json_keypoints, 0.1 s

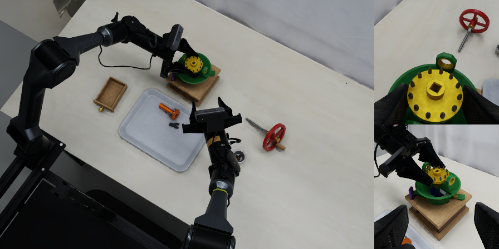R 351 -96 211, 68 64 -37, 68 -73 0, 67. L 462 29 148, 25 -82 -51, -96 -29 0, 55. Camera -31 -272 1307, 26 17 -95, 54 -84 0
{"right": {"points": [269.5, -172.5, 254.6, 321.1, -64.3, 210.6, 380.8, -127.9, 210.5]}, "left": {"points": [432.9, 127.8, 209.3, 426.4, 18.1, 148.1, 498.5, 39.7, 147.9]}}

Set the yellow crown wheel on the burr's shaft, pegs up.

{"right": {"points": [269.5, -172.4, 254.5, 320.9, -64.1, 210.7, 380.8, -127.9, 210.4]}, "left": {"points": [432.8, 128.0, 204.1, 431.2, 19.9, 142.7, 493.2, 38.5, 142.6]}}
